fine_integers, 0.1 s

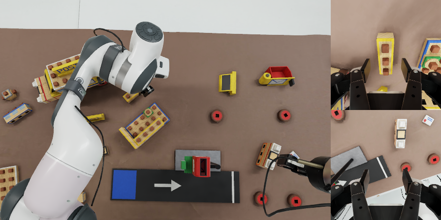R 386 -344 290, 1 0 -100, -41 -91 0, 57. L 665 106 63, -16 20 -97, -76 -65 -1, 58. Camera 450 10 878, 15 -2 -99, 0 -100 2
38579,-34433,28970,-30720,6502,-90,5747,66488,10627,6253,-27280,12518,3452,5790

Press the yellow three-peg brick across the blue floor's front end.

38581,-34450,28958,-30722,6506,-88,5803,66002,11233,4547,-27346,12506,3486,5803
